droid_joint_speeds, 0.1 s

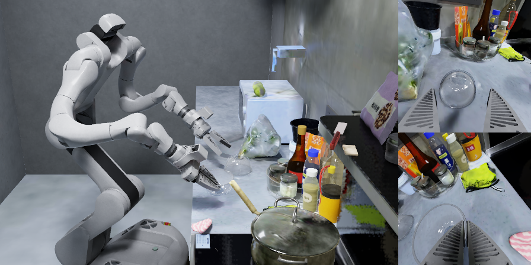R joints -46 -54 -2 -106 87 -58 -13, 574 -238 97, 58 41 -70, 19 -91 -38, 5. L joints 73 13 9 -144 -35 60 32, 490 136 98, 80 -10 -59, -6 -99 9, 119. Camera 1023 -1664 864, -32 88 -34, 94 34 0

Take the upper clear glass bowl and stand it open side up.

[0.06, -0.01, -0.13, -0.01, -0.04, -0.03, -0.06, 1.00, -0.02, 0.05, 0.03, 0.00, 0.04, 0.04, 0.02, 0.00]
